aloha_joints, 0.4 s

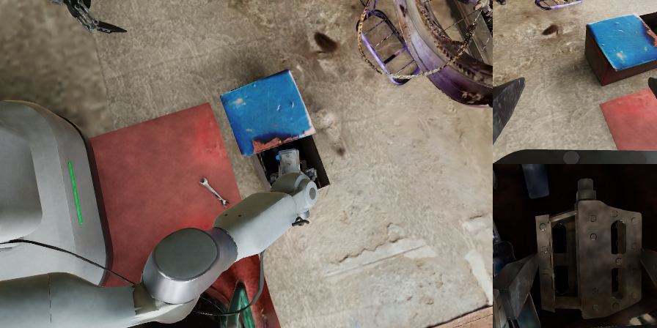R joints -2 84 -94 25 50 -7 -32, 611 -84 39, 21 25 -95, 97 -16 17, 85. L joints 120 -73 -72 -136 -25 29 33, 303 330 389, 80 -21 -56, -26 -97 0, 101. Camera 429 -201 1110, 5 17 -98, 96 -27 0
[2.088, -1.275, -1.253, -2.369, -0.432, 0.508, 0.575, 1.00, -0.032, 1.460, -1.633, 0.436, 0.880, -0.129, -0.556, 0.84]

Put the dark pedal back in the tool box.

[2.088, -1.275, -1.253, -2.369, -0.432, 0.508, 0.575, 1.00, -0.092, 1.526, -1.634, 0.281, 0.877, -0.075, -0.598, 0.45]
